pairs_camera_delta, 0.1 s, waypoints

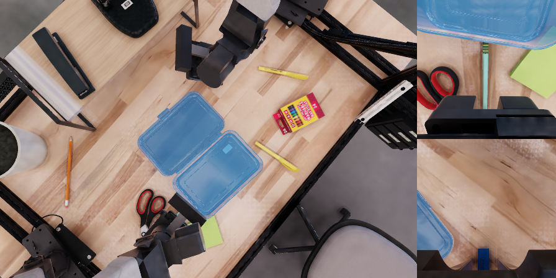R -4 -178 722, -55 4 83, 2 -100 6, 41. L -132 261 695, -1 5 100, 76 65 -2, 5. Camera 723, 1 -6 -100

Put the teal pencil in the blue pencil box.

R: position x=+2 y=+3 z=+1 rotation rx=-0.4 ry=+1.3 rz=-0.9 grip=-1 | L: position x=-11 y=+10 z=-13 rotation rx=-0.6 ry=+0.8 rz=-0.4 grip=-5
